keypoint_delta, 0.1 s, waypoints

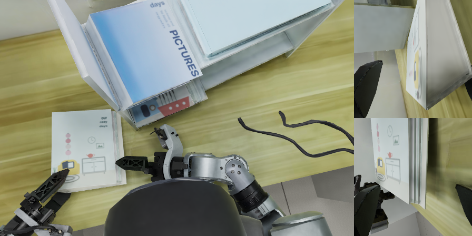R -99 666 17, -90 44 5, 43 90 -12, 81. L -232 647 -14, 56 39 73, -18 92 -35, 81. Camera 712, 0 98 18, 100 0 0

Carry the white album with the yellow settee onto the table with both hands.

R507495500497483499493495500 L491505491496511491505507499
